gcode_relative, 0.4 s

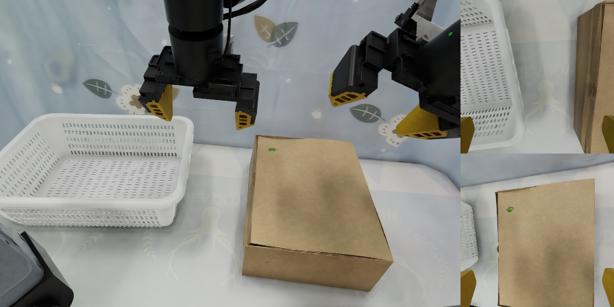R 235 -144 225, 42 30 -86, -2 -94 -34, 92. L 246 77 191, 21 1 -98, -4 -100 -1, 92. Camera -70 16 405, 75 5 -66, 9 -99 3

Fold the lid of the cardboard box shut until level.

T1 G91 G1 X0.0 Y0.0 Z0.0 A0.0 B0.0 C0.0 S92.1
T2 G91 G1 X0.5 Y-0.4 Z0.2 A-0.1 B-0.2 C0.0 S93.0
